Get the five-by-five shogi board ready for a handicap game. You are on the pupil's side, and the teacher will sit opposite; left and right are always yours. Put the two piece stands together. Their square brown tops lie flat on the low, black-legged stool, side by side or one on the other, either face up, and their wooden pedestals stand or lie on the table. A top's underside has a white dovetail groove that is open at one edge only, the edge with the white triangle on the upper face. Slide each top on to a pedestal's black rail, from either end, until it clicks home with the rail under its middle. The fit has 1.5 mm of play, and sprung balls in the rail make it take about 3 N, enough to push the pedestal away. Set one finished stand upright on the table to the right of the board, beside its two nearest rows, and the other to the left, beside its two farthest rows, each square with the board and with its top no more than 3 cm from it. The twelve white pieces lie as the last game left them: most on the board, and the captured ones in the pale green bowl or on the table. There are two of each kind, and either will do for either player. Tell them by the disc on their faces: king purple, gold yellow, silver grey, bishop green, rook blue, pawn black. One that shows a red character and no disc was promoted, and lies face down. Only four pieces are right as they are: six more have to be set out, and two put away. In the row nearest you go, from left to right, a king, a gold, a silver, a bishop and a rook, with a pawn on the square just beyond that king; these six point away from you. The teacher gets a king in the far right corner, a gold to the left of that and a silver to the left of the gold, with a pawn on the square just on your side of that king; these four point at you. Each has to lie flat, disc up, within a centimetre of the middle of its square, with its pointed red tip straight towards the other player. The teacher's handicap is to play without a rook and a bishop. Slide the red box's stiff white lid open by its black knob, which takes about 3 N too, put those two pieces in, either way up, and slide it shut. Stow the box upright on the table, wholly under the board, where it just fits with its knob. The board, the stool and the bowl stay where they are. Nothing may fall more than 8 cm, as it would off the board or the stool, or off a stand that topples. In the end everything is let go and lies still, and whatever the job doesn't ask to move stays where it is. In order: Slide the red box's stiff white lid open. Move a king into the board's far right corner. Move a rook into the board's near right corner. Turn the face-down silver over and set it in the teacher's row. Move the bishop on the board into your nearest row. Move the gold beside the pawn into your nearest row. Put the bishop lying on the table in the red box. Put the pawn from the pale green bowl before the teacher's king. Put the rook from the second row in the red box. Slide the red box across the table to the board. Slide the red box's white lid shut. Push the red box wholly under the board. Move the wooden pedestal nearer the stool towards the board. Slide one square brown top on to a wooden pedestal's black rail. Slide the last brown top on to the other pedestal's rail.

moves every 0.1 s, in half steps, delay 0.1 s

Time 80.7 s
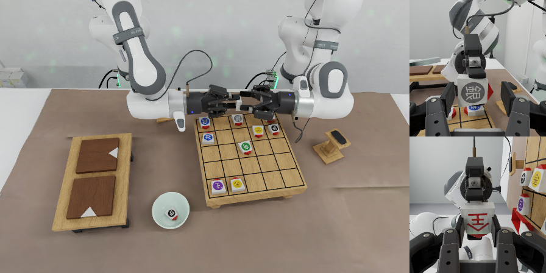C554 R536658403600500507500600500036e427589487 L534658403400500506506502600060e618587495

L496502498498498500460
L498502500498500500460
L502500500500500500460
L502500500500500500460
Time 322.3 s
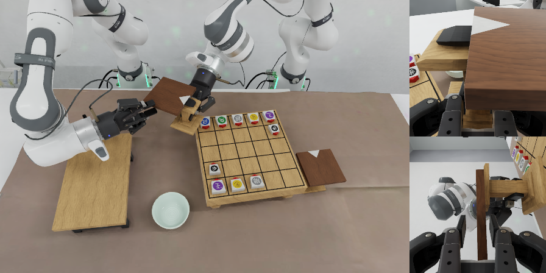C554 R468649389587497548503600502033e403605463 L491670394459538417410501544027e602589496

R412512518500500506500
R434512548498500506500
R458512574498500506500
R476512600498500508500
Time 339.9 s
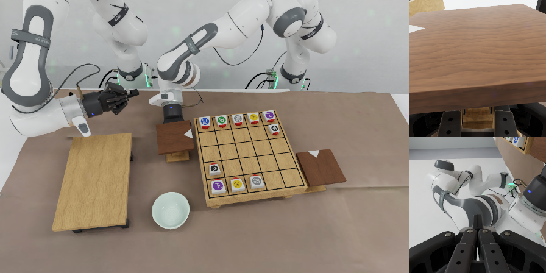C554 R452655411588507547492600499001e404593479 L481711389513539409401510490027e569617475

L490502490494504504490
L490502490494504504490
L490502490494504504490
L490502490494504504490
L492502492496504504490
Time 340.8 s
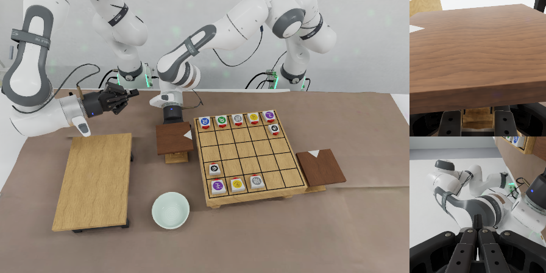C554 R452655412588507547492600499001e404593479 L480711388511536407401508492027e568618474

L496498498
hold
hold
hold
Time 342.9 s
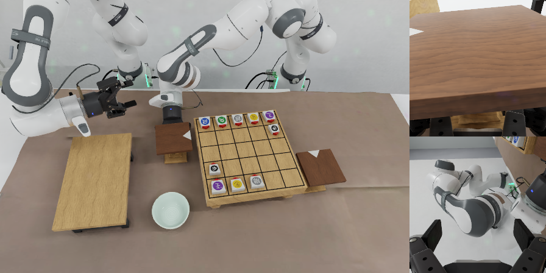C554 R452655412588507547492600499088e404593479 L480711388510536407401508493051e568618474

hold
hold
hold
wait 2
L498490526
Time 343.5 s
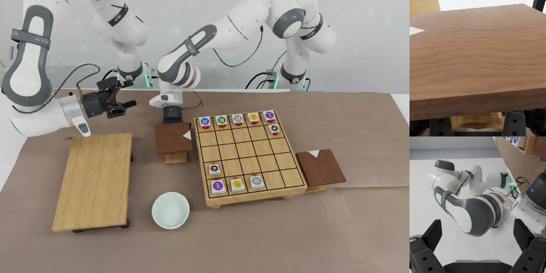C554 R452655412588507547492600499088e404593479 L480711388510537408401508492051e568618475

L494482548
L492472574
L492462588
L496456592
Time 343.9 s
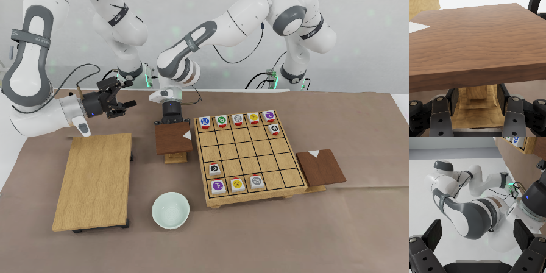C554 R452655412588507547492600499088e404593479 L479710394509539408401508493051e569616476

L498452592494498498500
L498450588494498498500
L500448586494496500500
L500434570494496500537
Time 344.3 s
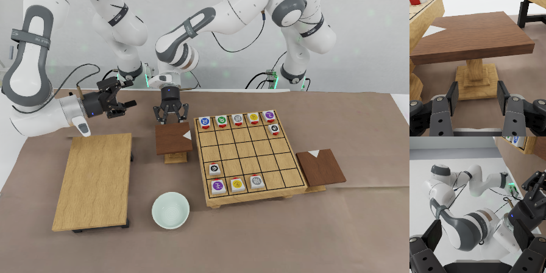C554 R452655412588507547492600499088e404593479 L477704408509539408401508494051e570611482

L502420556494498500537
L502412544494498500536
L506432528496498498524
L506436520496498498511
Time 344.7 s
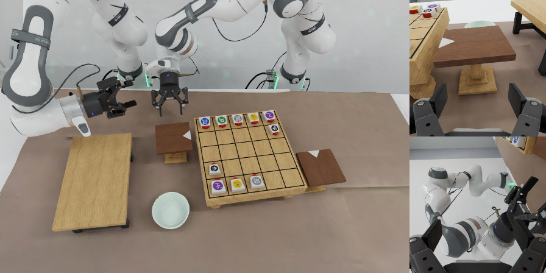C554 R452655412588507547492600499088e404593479 L476693417509538408400508494082e572606487

L506444516
L506448514
L504452514
L504458512
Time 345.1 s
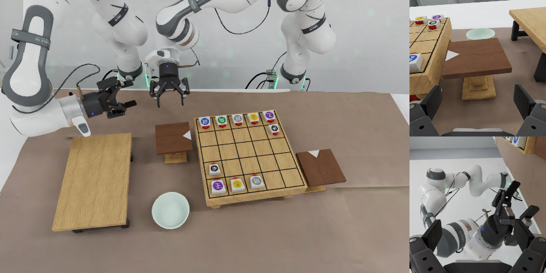C554 R452655412588507547492600499088e404593479 L476685419509538408401508494087e575603490

L504464510
L506470508
L506472508
L504474508
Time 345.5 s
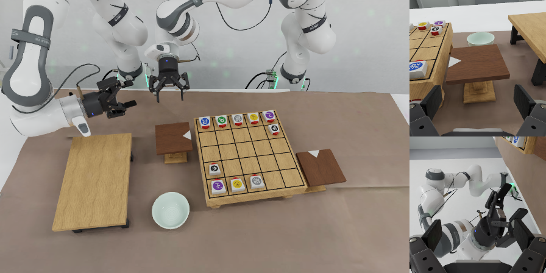C554 R452655412588507547492600499088e404593479 L476680420509538408401508494087e577601492

L504474508
L504474508
L504480506
L504486504
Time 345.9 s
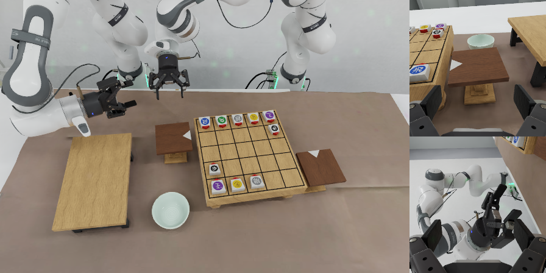C554 R452655412588507547492600499088e404593479 L476678421509538408401508494087e578600492

L504490502
L504494502
L502494502
L500496502
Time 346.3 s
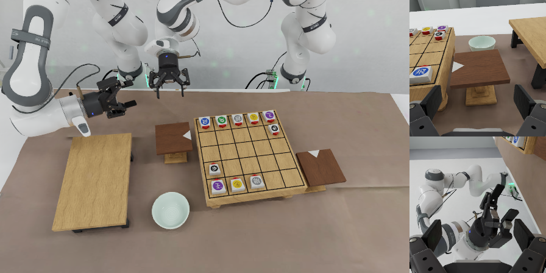C554 R452655412588507547492600499088e404593479 L477677421510537408401509493087e578600493

hold
hold
hold
hold
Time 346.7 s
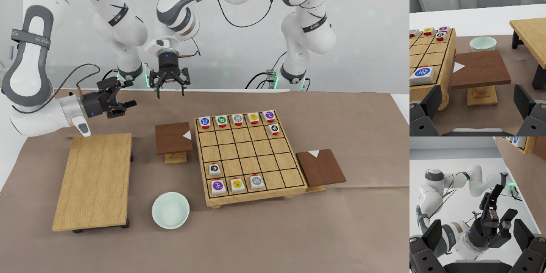C554 R452655412588507547492600499088e404593479 L477676422510537407401509493087e578600493

hold
hold
hold
hold
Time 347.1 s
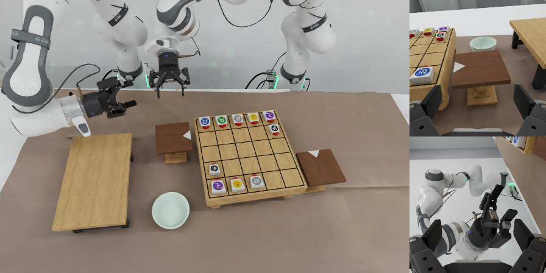C554 R452655412588507547492600499088e404593479 L477676422510537407401509493087e578600493

hold
hold
hold
hold
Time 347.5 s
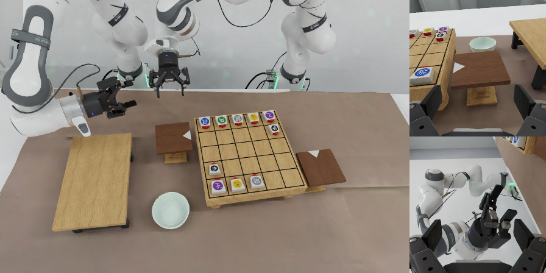C554 R452655412588507547492600499088e404593479 L477676422510537407401509493087e578600493

hold
hold
hold
hold
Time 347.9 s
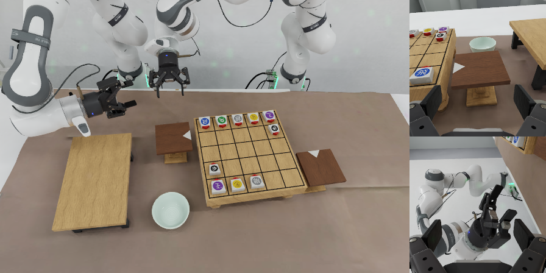C554 R452655412588507547492600499088e404593479 L477676422510537407401508493087e578600493

done
